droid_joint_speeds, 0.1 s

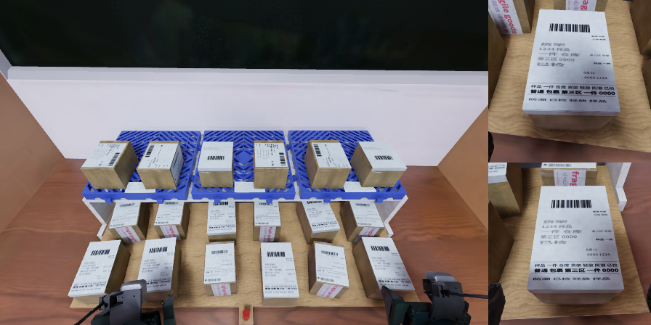R joints -52 41 22 -26 -42 -36, 215 -355 148, 84 -2 -53, -1 -100 1, 96. L joints -41 16 17 -45 -36 -34, 187 223 144, 82 9 -56, 13 -99 3, 96. Camera 48 6 713, 71 2 -70, 2 -100 0

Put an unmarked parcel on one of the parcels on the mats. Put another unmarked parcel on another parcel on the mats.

[0.54, 0.62, -0.05, 0.73, 0.48, 0.37, 0.00, 0.65, 0.50, -0.28, 0.99, 0.46, 0.46, 0.00]
